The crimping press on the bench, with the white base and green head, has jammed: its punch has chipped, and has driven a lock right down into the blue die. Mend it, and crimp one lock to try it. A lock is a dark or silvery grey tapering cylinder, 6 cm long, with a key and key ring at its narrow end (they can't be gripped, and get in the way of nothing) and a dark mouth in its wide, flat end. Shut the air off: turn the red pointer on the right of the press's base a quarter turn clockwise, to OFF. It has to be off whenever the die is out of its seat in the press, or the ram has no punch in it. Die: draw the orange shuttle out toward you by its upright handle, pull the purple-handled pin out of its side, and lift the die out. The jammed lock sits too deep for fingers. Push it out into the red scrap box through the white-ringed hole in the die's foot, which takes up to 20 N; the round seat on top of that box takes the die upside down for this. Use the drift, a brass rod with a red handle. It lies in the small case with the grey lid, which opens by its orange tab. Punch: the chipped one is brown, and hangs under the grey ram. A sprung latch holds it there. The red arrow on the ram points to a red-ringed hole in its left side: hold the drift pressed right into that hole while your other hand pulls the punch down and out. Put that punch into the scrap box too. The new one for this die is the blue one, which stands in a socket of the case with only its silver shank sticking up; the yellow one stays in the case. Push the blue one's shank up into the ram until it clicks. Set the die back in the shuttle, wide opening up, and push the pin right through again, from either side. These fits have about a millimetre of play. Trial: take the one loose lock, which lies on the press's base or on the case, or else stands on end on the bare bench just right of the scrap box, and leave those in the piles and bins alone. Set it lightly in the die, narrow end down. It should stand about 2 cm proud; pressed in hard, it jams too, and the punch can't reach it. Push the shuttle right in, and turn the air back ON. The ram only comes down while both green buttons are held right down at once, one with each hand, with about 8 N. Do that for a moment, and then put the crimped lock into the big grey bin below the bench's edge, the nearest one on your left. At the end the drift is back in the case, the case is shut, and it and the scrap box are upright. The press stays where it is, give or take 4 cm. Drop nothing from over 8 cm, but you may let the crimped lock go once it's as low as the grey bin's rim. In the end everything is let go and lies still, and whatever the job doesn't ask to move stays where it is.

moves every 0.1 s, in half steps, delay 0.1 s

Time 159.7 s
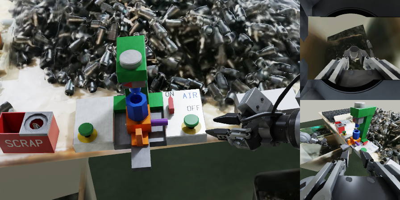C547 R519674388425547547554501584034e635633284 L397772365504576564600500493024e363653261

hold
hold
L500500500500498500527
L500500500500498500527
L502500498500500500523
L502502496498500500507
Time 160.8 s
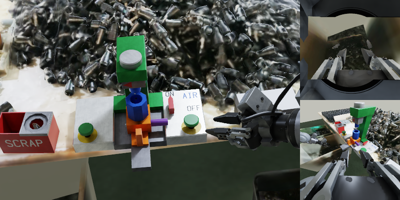C547 R519674388425547547554502584034e635633284 L397770365504576565600501494049e363651257

L501402490516500500500
L507380489520502498500
L507372485520502498500
L509374485520502498500
L511390489518502498500
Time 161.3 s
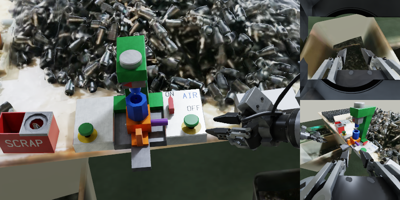C547 R519674388425547547554502584034e635633284 L395741362504564577600501494049e361642241

L509404489516500498500
L507430493512500499500
L507452495508502499500
L504478496
L498492498
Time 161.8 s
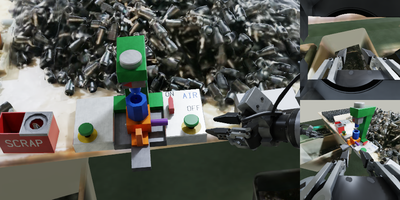C547 R519674388425547547554502584034e635633284 L396726361505557582600501494049e361637230

hold
hold
hold
hold
hold
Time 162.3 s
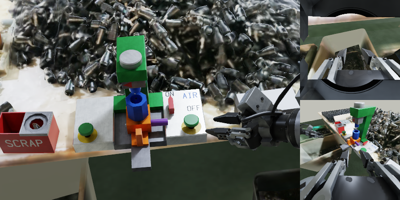C547 R519674388425547547554502584034e635633284 L396725361505557582600501494049e361637229

hold
hold
hold
hold
hold
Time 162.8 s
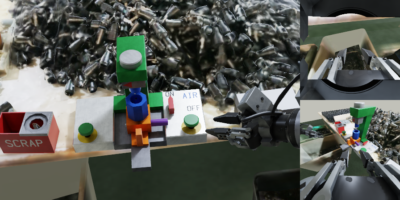C547 R519674388425547547554502584034e635633284 L396725361505557582600501494049e361637229

hold
hold
hold
hold
hold
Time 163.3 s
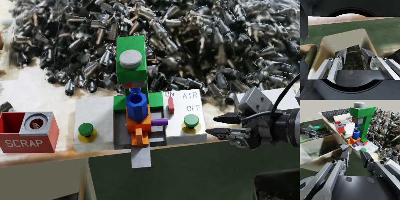C547 R519674388425547547554502584034e635633284 L396725361505557582600501494049e361637229

done
